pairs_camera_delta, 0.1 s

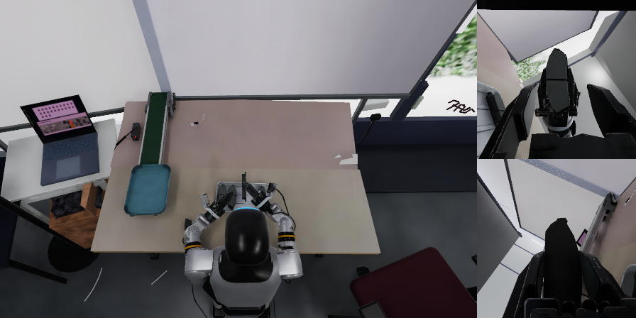R 28 99 1156, -67 -74 6, 4 5 100, 37. L -31 140 1149, 68 -73 5, 2 -4 -100, 56. Camera 1189, -1 -53 -85

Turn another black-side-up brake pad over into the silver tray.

R: position x=-5 y=-2 z=-8 rotation rx=+1.2 ry=-2.0 rz=-0.4 grip=-13 | L: position x=-3 y=-2 z=-3 rotation rx=+0.2 ry=+0.9 rz=-1.1 grip=+1
